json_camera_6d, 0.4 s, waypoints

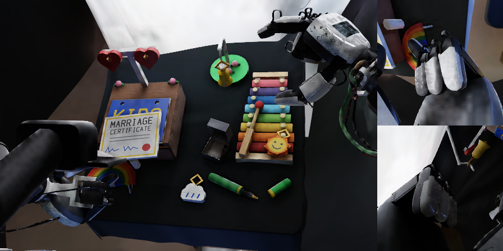R 153 -105 671, -82 25 51, 23 97 -9, 100, tips 7 128 76, 5 2 82, 17 73 10, 36 72 1, 51 71 -11. L -161 88 784, 37 -59 71, 11 79 60, 34, tips 39 -99 73, 37 -39 77, 22 -73 14, 35 -72 0, 48 -70 -14. Camera 724, -22 -55 -80
{"right": {"position": [0.153, -0.105, 0.671], "rotation": [0.521, -0.043, 0.853, 0.232, 0.968, -0.092], "gripper": 0.100, "thumb": [0.007, 0.128, 0.076], "index": [0.005, 0.002, 0.082], "middle": [0.017, 0.073, 0.010], "ring": [0.036, 0.072, 0.001], "little": [0.051, 0.071, -0.011]}, "left": {"position": [-0.161, 0.088, 0.784], "rotation": [0.922, 0.151, -0.358, 0.105, 0.790, 0.604], "gripper": 0.034, "thumb": [0.039, -0.099, 0.073], "index": [0.037, -0.039, 0.077], "middle": [0.022, -0.073, 0.014], "ring": [0.035, -0.072, 0.000], "little": [0.048, -0.070, -0.014]}}

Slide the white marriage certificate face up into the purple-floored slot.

{"right": {"position": [0.153, -0.105, 0.671], "rotation": [0.521, -0.043, 0.853, 0.232, 0.968, -0.092], "gripper": 0.100, "thumb": [0.007, 0.128, 0.076], "index": [0.005, 0.002, 0.082], "middle": [0.017, 0.073, 0.010], "ring": [0.036, 0.072, 0.001], "little": [0.051, 0.071, -0.011]}, "left": {"position": [-0.161, 0.085, 0.790], "rotation": [0.923, 0.162, -0.349, 0.093, 0.786, 0.611], "gripper": 0.032, "thumb": [0.039, -0.100, 0.073], "index": [0.037, -0.038, 0.077], "middle": [0.022, -0.073, 0.014], "ring": [0.035, -0.072, 0.000], "little": [0.048, -0.070, -0.014]}}
